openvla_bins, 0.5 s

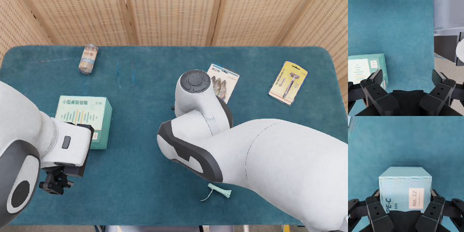R 45 41 842, -1 37 93, -3 93 -37, 67. L -236 111 563, -1 40 92, -10 91 -40, 85. Camera 859, 1 -37 -93

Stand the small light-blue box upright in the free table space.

100 138 109 128 106 74 80 123 135 150 130 149 109 255
